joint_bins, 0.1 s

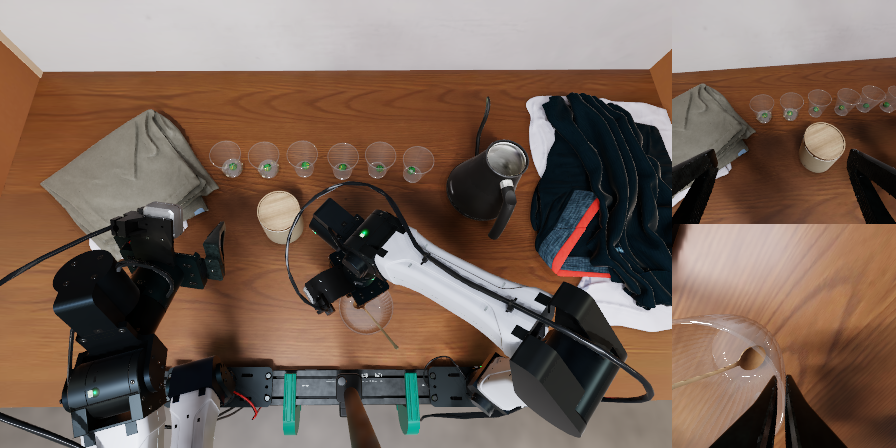R joints 48 99 68 -58 -10 -72, 183 -1 79, -11 12 -99, 86 51 -3, 7. L joints 15 33 42 -37 21 10, 243 249 262, 89 -13 -45, -14 -99 1, 94. Camera 60 32 786, 33 -1 -94, 0 -100 0

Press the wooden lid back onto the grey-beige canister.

129 131 126 132 129 129 2 129 128 125 129 128 128 255
